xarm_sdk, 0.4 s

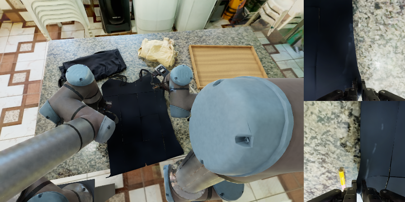R 484 -186 57, 42 1 -91, -2 100 0, 11. L 373 155 61, 1 -1 -100, 0 100 -1, 9. Camera 51 4 777, 44 -13 -89, -16 -98 7
right.set_servo_cartesian([484.3, -186.0, 56.8, 180.0, 24.6, -178.8])
right.set_gripper_position(106)
left.set_servo_cartesian([372.7, 155.2, 61.5, -179.7, 0.4, -179.8])
left.set_gripper_position(88)

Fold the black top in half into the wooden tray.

right.set_servo_cartesian([483.0, -189.2, 93.3, 180.2, 25.6, -179.2])
right.set_gripper_position(0)
left.set_servo_cartesian([369.2, 157.9, 94.1, -179.5, 0.5, -179.8])
left.set_gripper_position(0)
